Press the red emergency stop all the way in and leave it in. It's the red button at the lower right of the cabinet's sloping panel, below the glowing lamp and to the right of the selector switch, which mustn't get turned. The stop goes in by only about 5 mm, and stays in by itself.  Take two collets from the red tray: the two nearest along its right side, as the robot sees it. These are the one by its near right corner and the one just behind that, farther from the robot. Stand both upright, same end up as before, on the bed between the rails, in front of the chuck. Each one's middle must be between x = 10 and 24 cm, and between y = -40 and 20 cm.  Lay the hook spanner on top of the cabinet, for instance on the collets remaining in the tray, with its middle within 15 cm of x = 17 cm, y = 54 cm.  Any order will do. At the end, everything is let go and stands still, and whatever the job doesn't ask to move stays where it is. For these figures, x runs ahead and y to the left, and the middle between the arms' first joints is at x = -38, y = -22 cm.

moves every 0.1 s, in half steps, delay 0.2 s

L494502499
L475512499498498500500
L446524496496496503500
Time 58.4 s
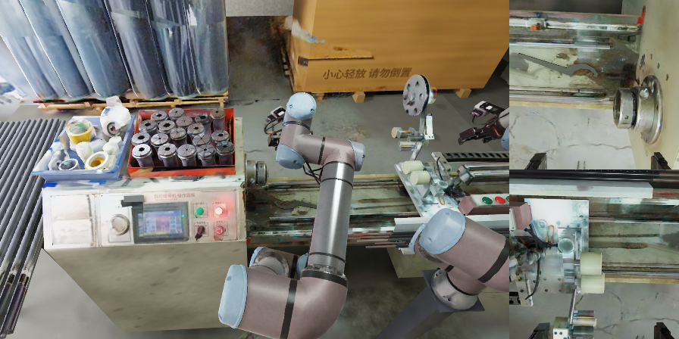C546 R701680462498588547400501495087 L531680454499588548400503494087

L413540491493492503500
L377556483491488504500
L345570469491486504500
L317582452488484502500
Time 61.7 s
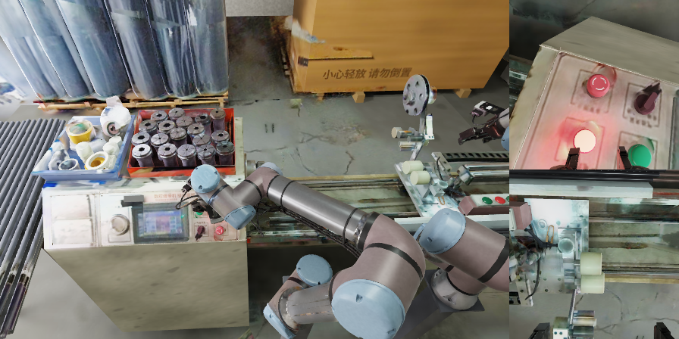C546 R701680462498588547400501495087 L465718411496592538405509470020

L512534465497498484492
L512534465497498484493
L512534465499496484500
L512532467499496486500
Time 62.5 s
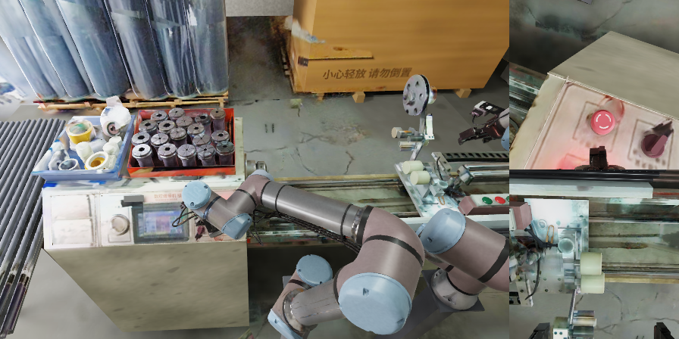C546 R701680462498588547400501495087 L467726403507593537407520468000

L512534465499498484500
L512534465497498484500
L512532467497498486500
L508532480498498488500
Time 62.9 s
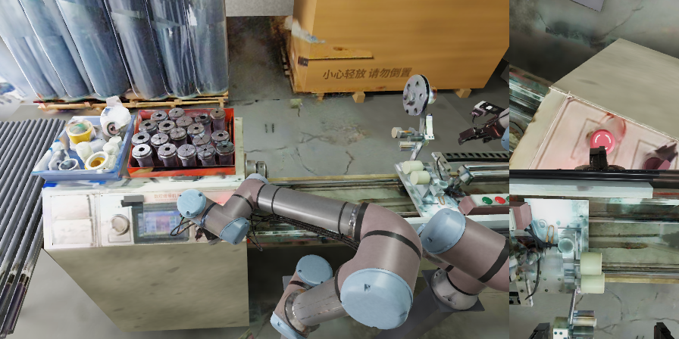C546 R701680462498588547400501495087 L468730398513592537409526467000

L505532493498498492500
L503530504
L502530510
L500526512
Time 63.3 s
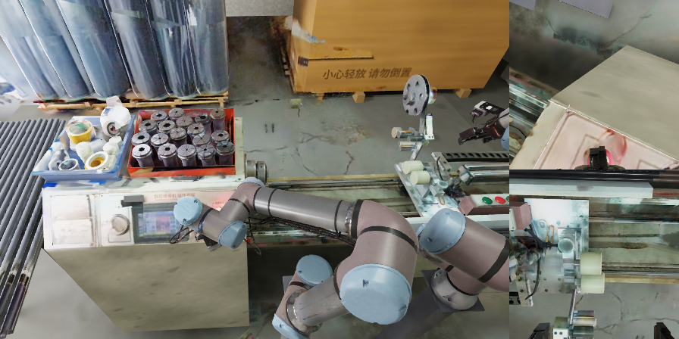C546 R701680462498588547400501495087 L469734396517592536411530466000

L500524512
L500522512
L500520512
L500518512
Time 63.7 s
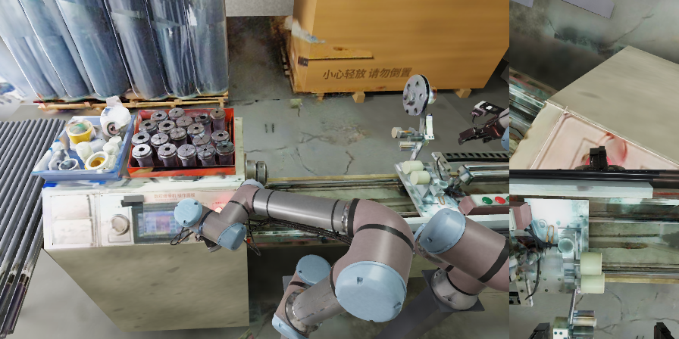C546 R701680462498588547400501495087 L469737398517592536411530466000

L500516510
L500512508
L500512508
L500510508
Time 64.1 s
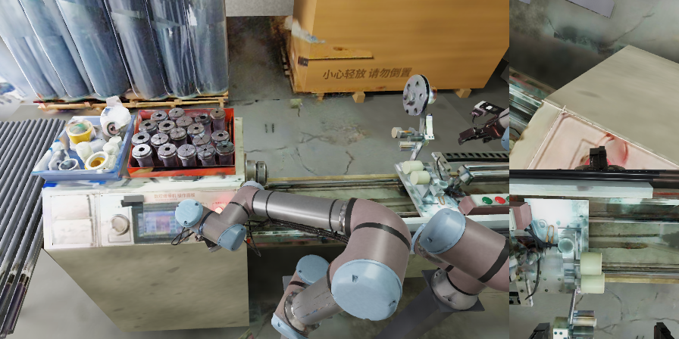C546 R701680462498588547400501495087 L469739399517592536411530466000

L500510508
L500508508
L500508508
L500506508
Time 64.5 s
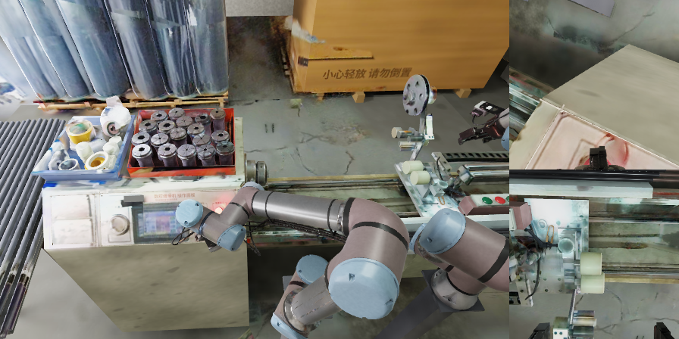C546 R701680462498588547400501495087 L469740400517592536411530466000

L501506506
L501506506
L501506506
L499506506
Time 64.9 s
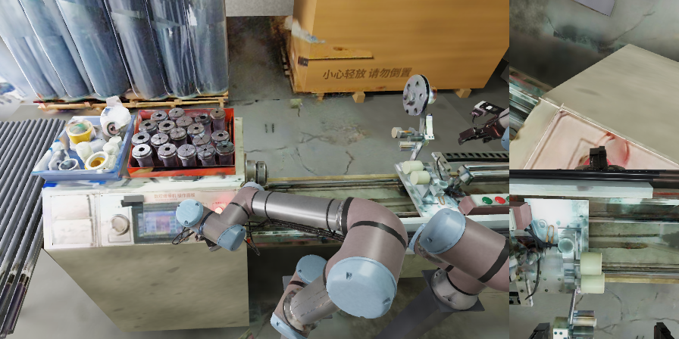C546 R701680462498588547400501495087 L469741400517592536411530466000

L499506506
L499506506
L499506506
L499506506
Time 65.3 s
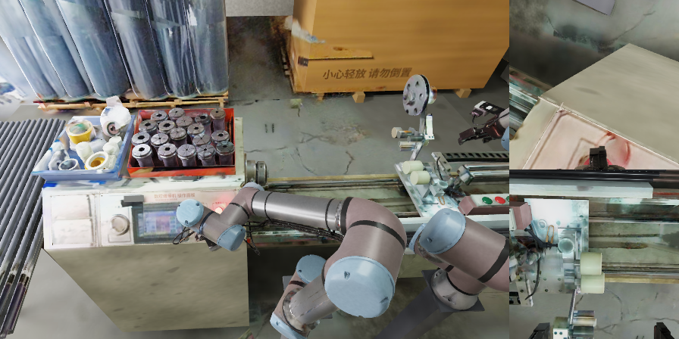C546 R701680462498588547400501495087 L469742401517592536411530466000

L501506506
L501504506
L501504504
hold
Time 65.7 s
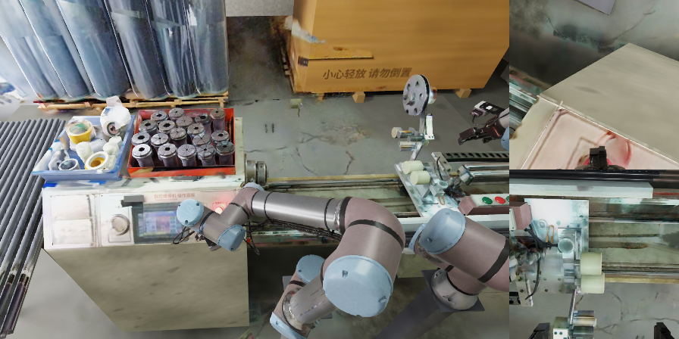C546 R701680462498588547400501495087 L469742402517592536411530466000

hold
hold
hold
hold
L500502502
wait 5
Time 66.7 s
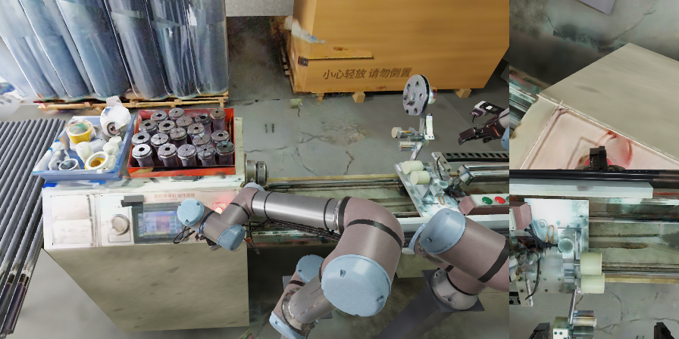C546 R701680462498588547400501495087 L469743402517592536411530465000

hold
L500502502
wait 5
L499504504
L499504504
L499504504
L499504504
L499504504
L499504504
L499502504
L499504504
L497504505
L497504505
L500500500
hold
L500498498
L502498498
L501496496
L502488489
L502488489
L500488492
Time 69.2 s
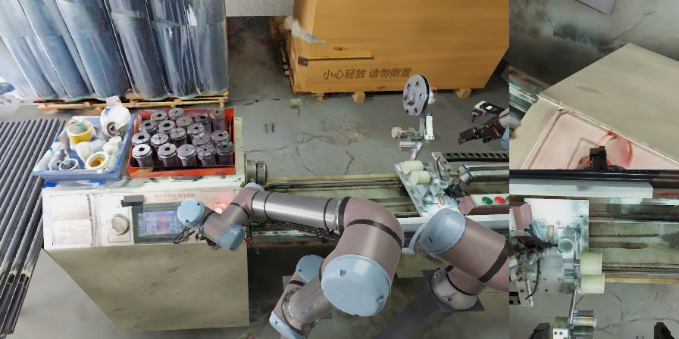C546 R701680462498588547400501495087 L469743402517592536411530466000

L499490496
L500492498
L498496500
L498498500
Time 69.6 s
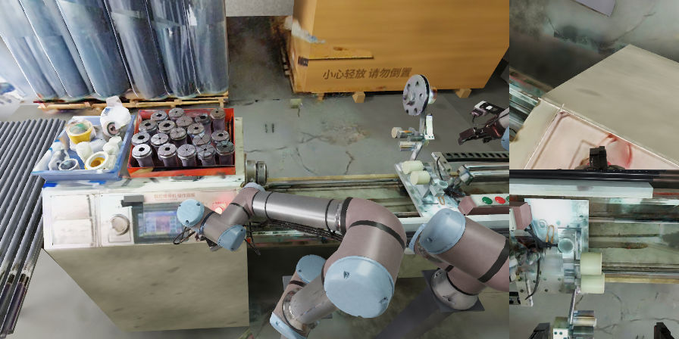C546 R701680462498588547400501495087 L470742401517592536411530466000

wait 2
L499492494
L500482488
L499472482
L499474484
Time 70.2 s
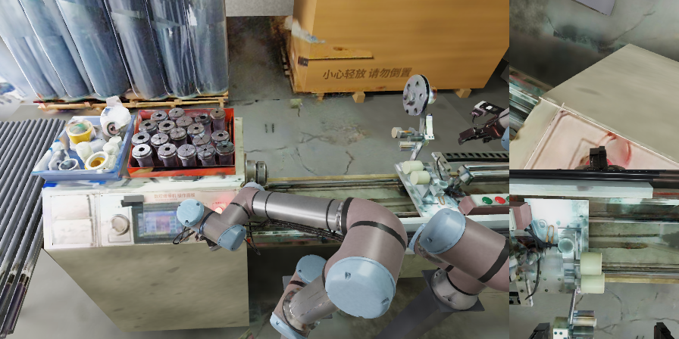C546 R701680462498588547400501495087 L469741401517592536411530466000

L499468486500500500540
L500464488500500500540
L500460490500500500540
L502456489500500500540
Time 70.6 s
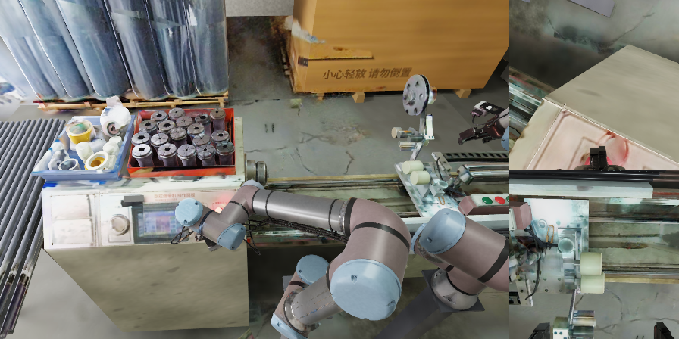C546 R701680462498588547400501495087 L469737399517592536411530466000

L502454489500500500540
L502452489500500500540
L500462492500500500540
L500462492500500500540
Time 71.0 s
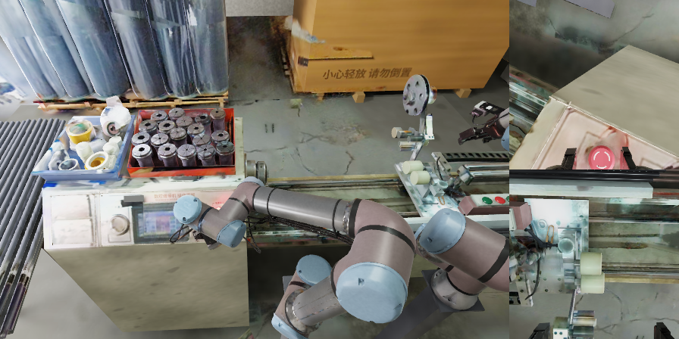C546 R701680462498588547400501495087 L469733398517592536411530466040

L500460492500500500535
L500458492500500500521
L502454491500500500508
L502454491500500500507
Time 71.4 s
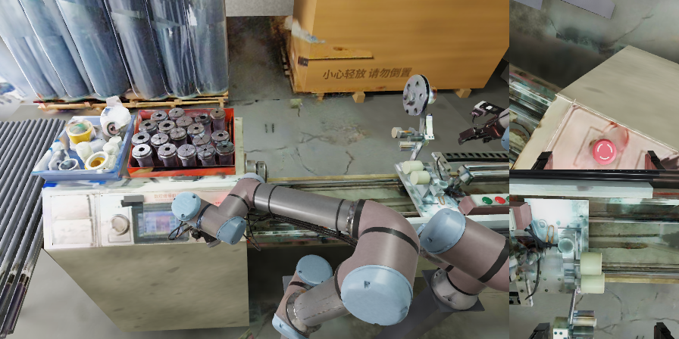C546 R701680462498588547400501495087 L469727397517592536411530466080

L502452491
L500462492
L501474494
L501484496
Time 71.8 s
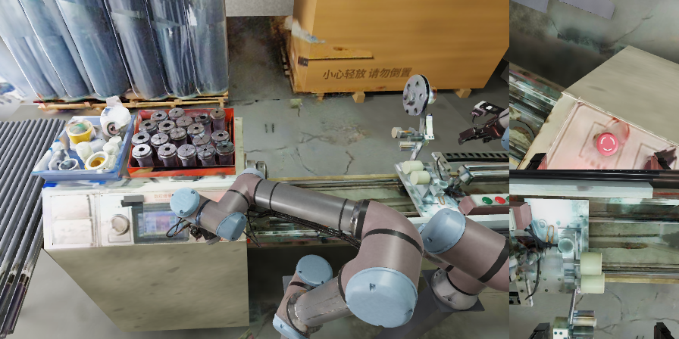C546 R701680462498588547400501495087 L469722396517592536411530466087

L502492498
hold
hold
hold
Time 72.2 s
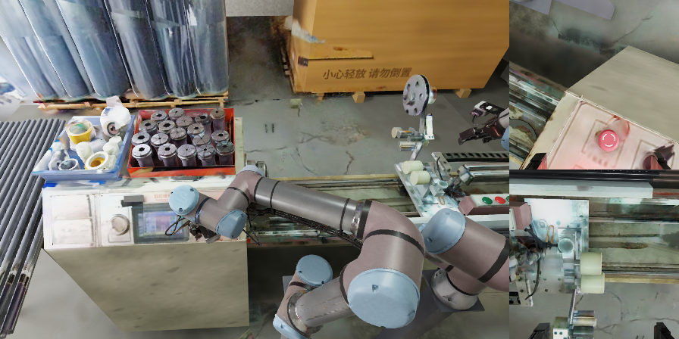C546 R701680462498588547400501495087 L469720395517592536411530466087

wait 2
L497498505
L490488512498498498500
L481474528493494497500
L472458546487488494500
L462440565482482491500
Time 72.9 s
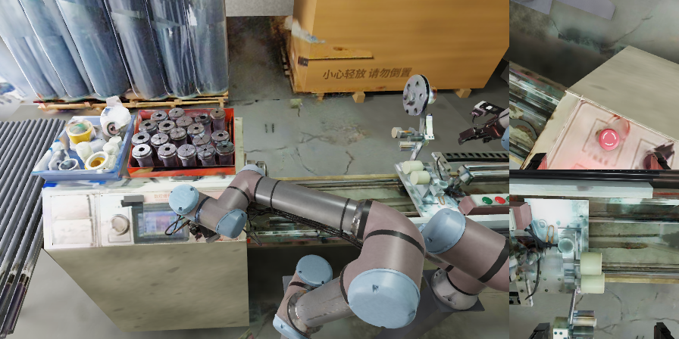C546 R701680462498588547400501495087 L469719396517592536411530465087

L454422586476478490500
L449408606474472491500
L449396626470468492500
L452388642468464494500
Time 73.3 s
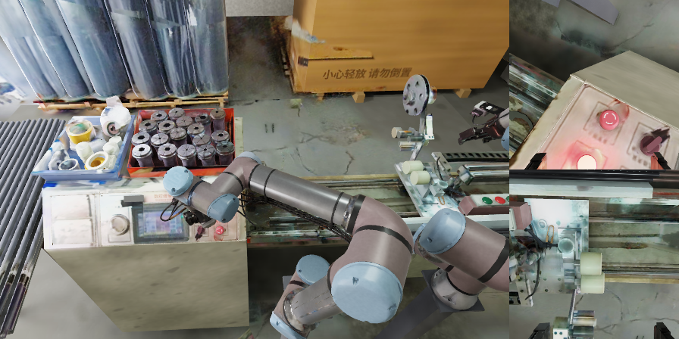C546 R701680462498588547400501495087 L464711404517594530415530456087

L459382657467462498500
L469378667465460501500
L481378675466458505500
L492382679469458506500
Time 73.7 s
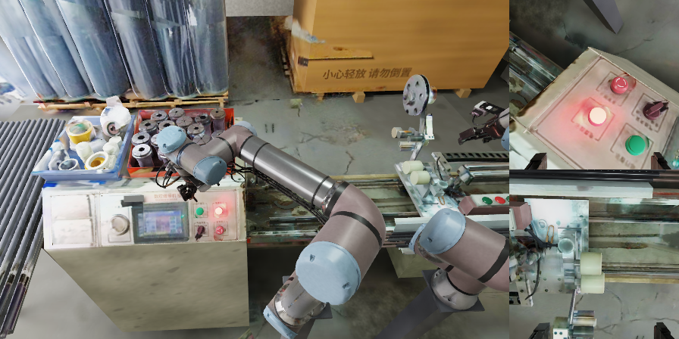C546 R701680462498588547400501495087 L458697421516597520423525441087

L506386678471458510500
L518394674474458511500
L526404664476460513500
L533414650480464514500
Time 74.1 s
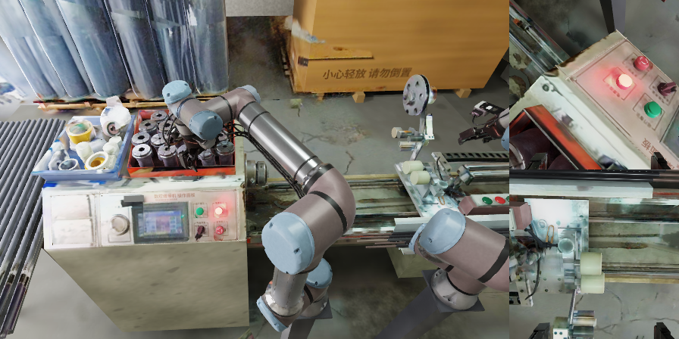C546 R701680462498588547400501495087 L458682442511599510435514425087

L537426636485468515500
L537438615489472514500
L532452594490478512500
L525466566494484509500
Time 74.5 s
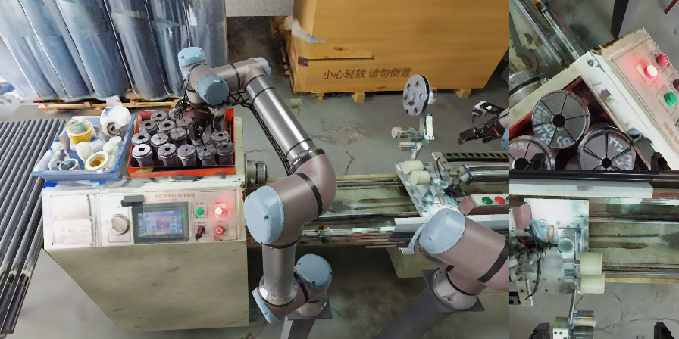C546 R701680462498588547400501495087 L461672460504600503446504416087

L517480544495490505500
L509490525496494503500
L505496513
L502500508
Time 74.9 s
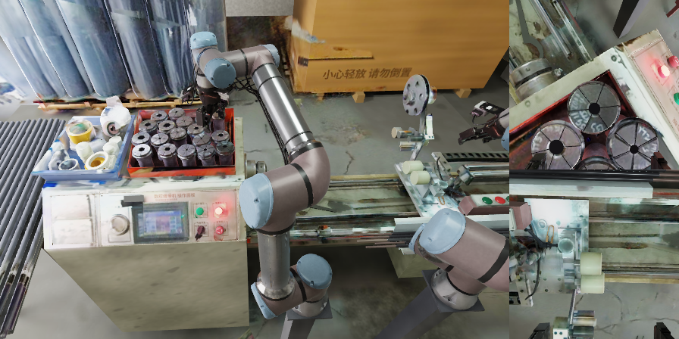C546 R701680462498588547400501495087 L464668467500600500452500413087

L501502504
L499502504
L498502502
hold
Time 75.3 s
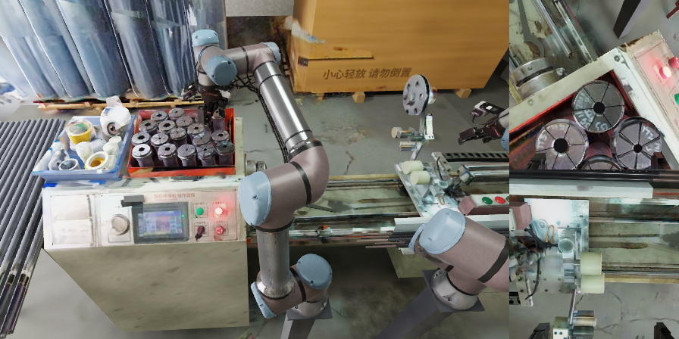C546 R701680462498588547400501495087 L465667468500600500452500412087

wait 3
L505510495
L513520491500498500500
L518530488
L524532485
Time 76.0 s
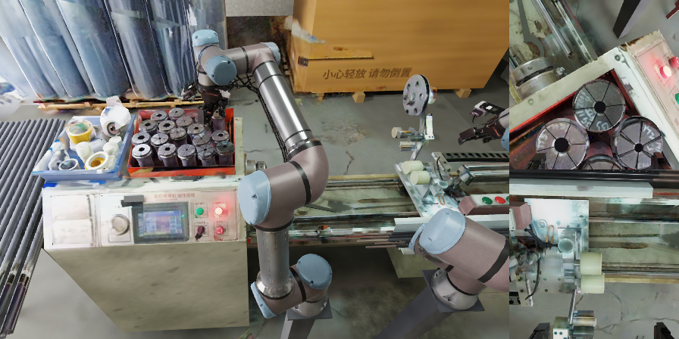C546 R701680462498588547400501495087 L465668469500600499452499412087

L526536485
L525538483502496500500
L520530486
L520530486
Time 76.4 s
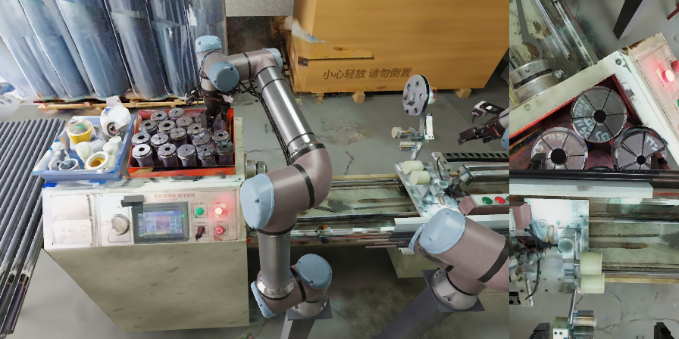C546 R701680462498588547400501495087 L467673467500600499453499412087

L522530488
L524534487
L524536485500498500500
L526538485
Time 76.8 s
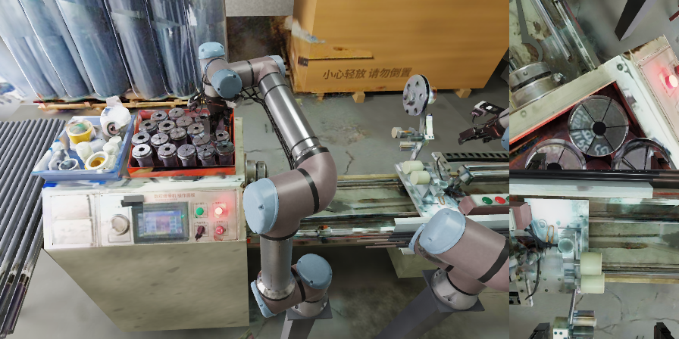C546 R701680462498588547400501495087 L469676465500600500454500411087

L526538485500496500500
L520530488
L515532491
L509532494
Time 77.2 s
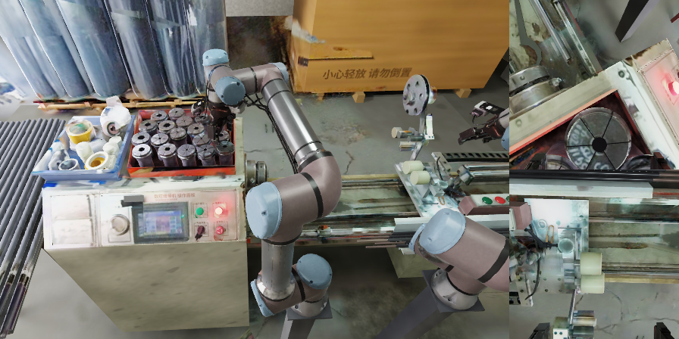C546 R701680462498588547400501495087 L472681464500600500455500411087

L506534497
L504534497
L502532498
L502530500
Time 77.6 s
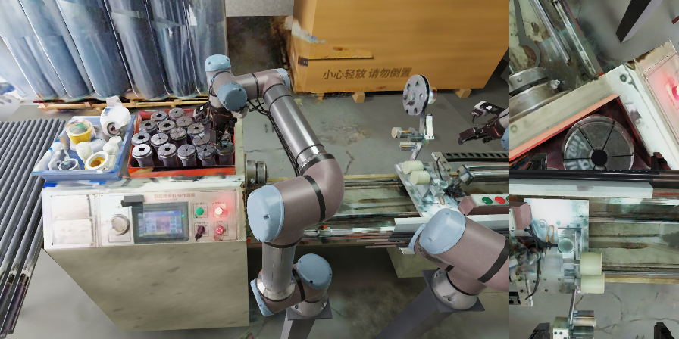C546 R701680462498588547400501495087 L473685463500600500456500410087

L502524500
L502522500
L502520500
L502520500
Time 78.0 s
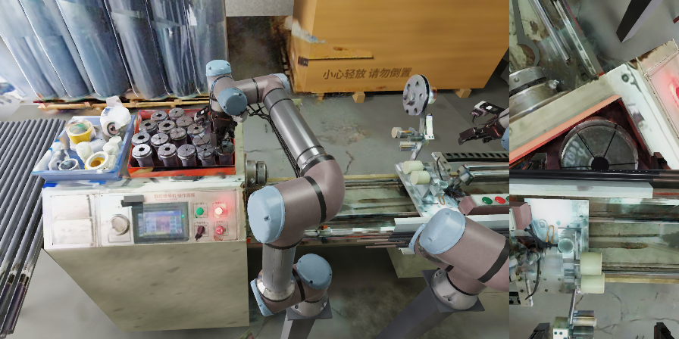C546 R701680462498588547400501495087 L473689463500600500456500410087

L502518498
L502516498
L502514498
L502514500
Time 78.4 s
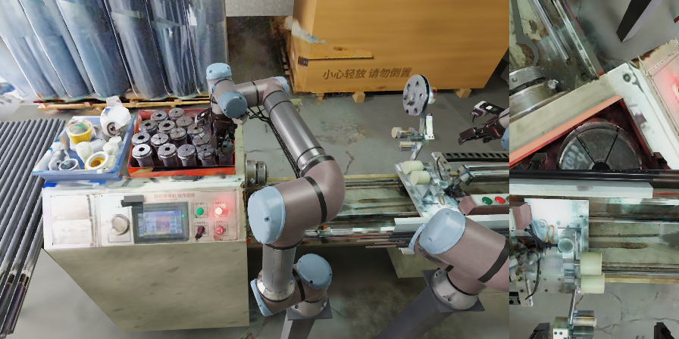C546 R701680462498588547400501495087 L473691463500600500456500410087

L502512500
L502510500
L502510500
L502508500
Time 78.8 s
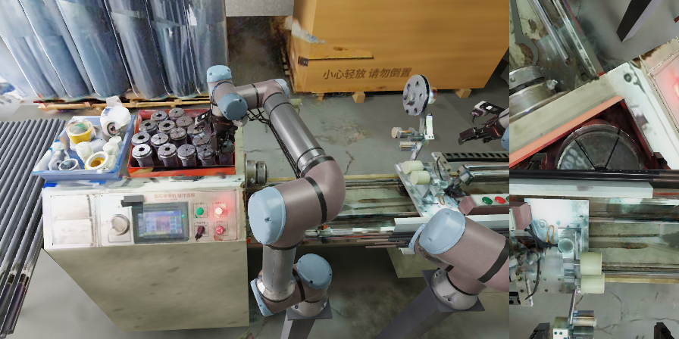C546 R701680462498588547400501495087 L473693463500600500456500410087

L502508498
L502508498
L502508498
L502506500
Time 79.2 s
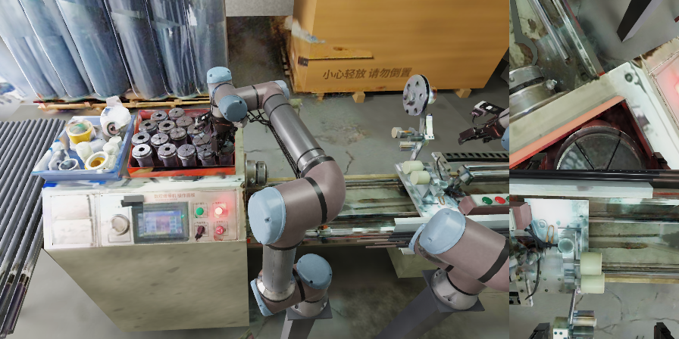C546 R701680462498588547400501495087 L473694463500600500456500410087

L502506500
L502506500
L502506500
L502508500
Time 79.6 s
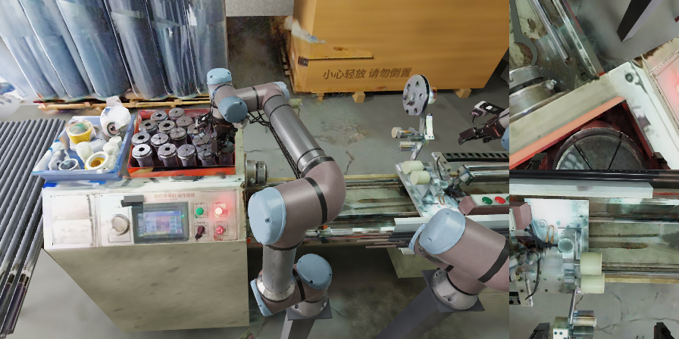C546 R701680462498588547400501495087 L473695463500600500456500410087

L502506500
L502504498500500500460
L502502498500500500460
L502500498500500500460
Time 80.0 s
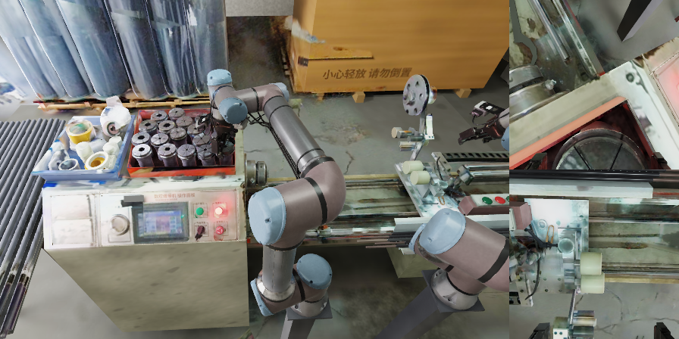C546 R701680462498588547400501495087 L473696463500600500456500410087

hold
L502500500500500500460
L502500500500500500460
L500498500500500500460
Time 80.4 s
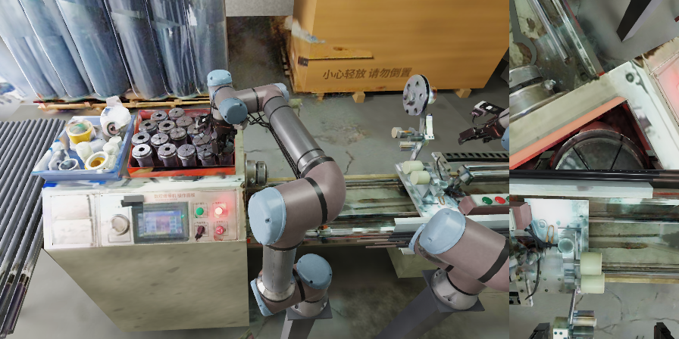C546 R701680462498588547400501495087 L473696463500600500456500410076

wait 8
L500488500
L500476500
L500464502
L500454502
L498450502
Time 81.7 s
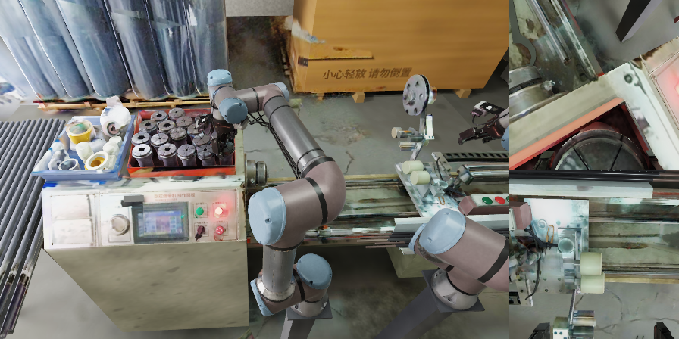C546 R701680462498588547400501495087 L473695463500600499456499410076

L498458502
L498458502
L498458502
L498454502
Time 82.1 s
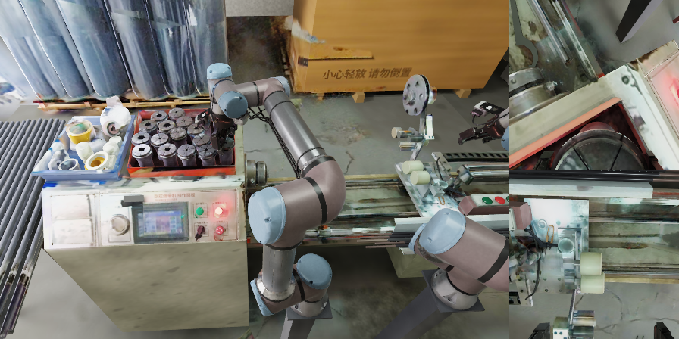C546 R701680462498588547400501495087 L474689463500600499456500410076

L497452505
L497450505
L496458503
L507464503
